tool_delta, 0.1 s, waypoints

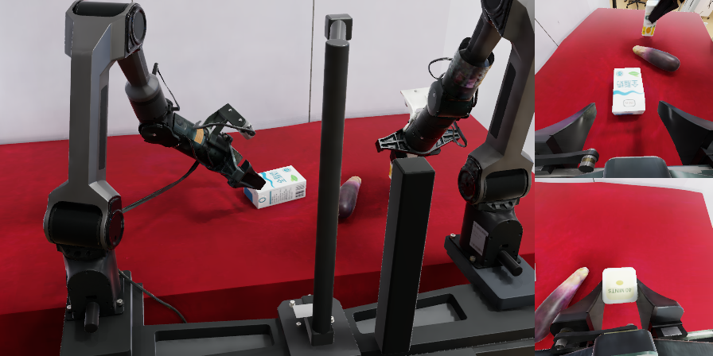R 277 629 1192, -16 79 59, 97 0 26, 40. L -38 637 1146, 69 64 34, 44 1 -90, 99. Camera 711, 0 50 87, 100 0 0

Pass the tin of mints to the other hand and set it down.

R495500507500500500489 L501501517500500500501
